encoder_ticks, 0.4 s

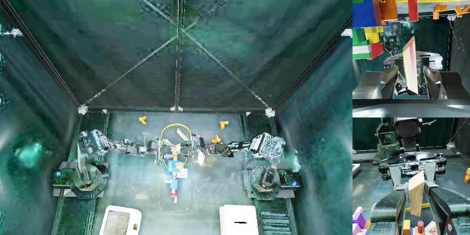R joints -28 16 46 -31 -65 15, 126 -9 150, 0 100 -3, 100 0 -2, 17. L joints 27 21 47 28 -72 -7, 126 10 129, -1 -100 3, 100 0 7, 39. Camera -226 20 1231, 44 -2 -90, 1 -100 2
1726,2225,2570,1697,1314,2220,17,2353,2282,2577,2372,1233,1971,39

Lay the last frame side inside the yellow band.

1722,2216,2560,1702,1309,2217,0,2353,2282,2577,2372,1235,1971,0
